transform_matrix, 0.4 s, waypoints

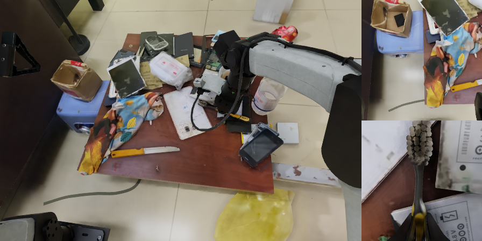R 399 -56 25, 3 16 -99, 95 -30 -2, 11. L 280 358 308, 46 1 -89, 1 -100 0, 98. Camera 57 -4 561, 47 12 -87, 13 -99 -6
right matrix: 0.298 0.954 0.028 0.399 0.940 -0.299 0.162 -0.056 0.163 -0.022 -0.986 0.025; gripper: 0.011
left matrix: 0.889 0.009 0.458 0.280 0.006 -1.000 0.008 0.358 0.458 -0.004 -0.889 0.308; gripper: 0.098

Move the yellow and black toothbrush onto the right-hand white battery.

right matrix: 0.288 0.957 0.041 0.402 0.939 -0.290 0.186 -0.059 0.190 -0.014 -0.982 0.029; gripper: 0.000
